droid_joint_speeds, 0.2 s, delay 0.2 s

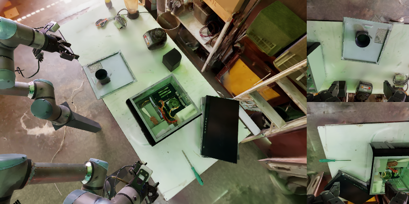R joints 45 -125 110 -94 -69 -37, 380 -362 436, 48 3 -88, 4 100 5, 88. L joints 73 -126 111 -102 -81 -16, 375 372 440, 49 1 -87, -3 100 -1, 87. Camera 449 -277 1158, 16 23 -96, 83 -56 0

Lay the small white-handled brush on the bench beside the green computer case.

[0.26, 0.29, -0.23, 0.06, -0.11, 0.70, 0.00, 0.00, 0.00, 0.00, 0.00, 0.00, 0.00, 0.00]
